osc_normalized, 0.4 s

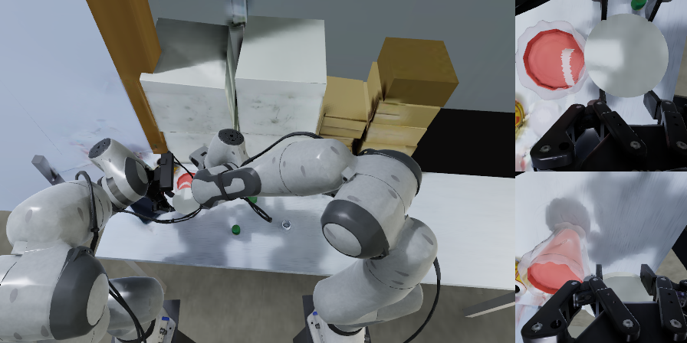R 365 128 167, -3 33 -94, -100 -9 0, 50. L 356 231 167, 3 -33 -94, -100 -9 -1, 51. Camera -160 -24 1126, 55 -4 -83, -3 -100 2

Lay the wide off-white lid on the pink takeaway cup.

[0.174, 0.015, -0.005, 0.000, 0.000, 0.000, -0.14, 0.175, 0.013, -0.005, 0.000, 0.000, 0.000, -0.16]
